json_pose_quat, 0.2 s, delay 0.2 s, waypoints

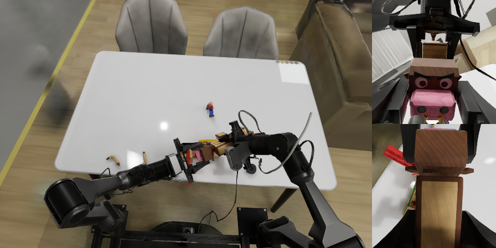R 227 -97 273, 28 57 -77, 74 39 55, 31. L 199 -24 261, 37 -92 14, -74 -39 -55, 44. Camera -101 13 960, 51 4 -86, 7 -100 0
{"right": {"position": [0.227, -0.097, 0.273], "rotation": [0.009, -0.441, -0.832, -0.336], "gripper": 0.031}, "left": {"position": [0.199, -0.024, 0.261], "rotation": [0.221, 0.413, -0.508, 0.723], "gripper": 0.044}}

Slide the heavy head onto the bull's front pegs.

{"right": {"rotation": [0.006, -0.442, -0.833, -0.332], "gripper": 0.000}, "left": {"position": [0.199, -0.026, 0.262], "rotation": [0.226, 0.408, -0.505, 0.727], "gripper": 0.000}}
